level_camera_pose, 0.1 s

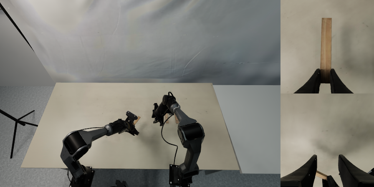R 90 933 418, -32 94 -12, 20 -6 -98, 38. L -71 967 379, 21 91 35, 82 2 -57, 16. Camera 1043, -1 83 56, 100 1 0
R522733354468594488520494402038 L482742345521591535582502443016

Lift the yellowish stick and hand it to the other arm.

R521736356467594493518498402038 L490738349534590528562501422001
